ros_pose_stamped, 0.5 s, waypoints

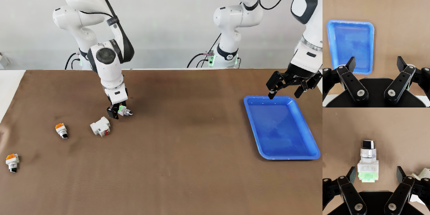R 444 -194 26, -1 2 -100, 92 -38 -2, 78. L 602 396 321, 7 -2 -100, 6 -100 2, 88. Camera 1052 -30 880, -59 3 -80, 3 100 2
right_pose: {position: {x: 0.4443, y: -0.1944, z: 0.0265}, orientation: {x: -0.831, y: -0.556, z: 0.000, w: 0.010}}
right_gripper: {position: 0.0775}
left_pose: {position: {x: 0.6023, y: 0.3955, z: 0.3211}, orientation: {x: 0.999, y: 0.029, z: 0.036, w: 0.011}}
left_gripper: {position: 0.0882}

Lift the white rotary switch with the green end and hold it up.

right_pose: {position: {x: 0.4331, y: -0.1930, z: -0.0005}, orientation: {x: -0.830, y: -0.558, z: 0.000, w: 0.004}}
right_gripper: {position: 0.0780}
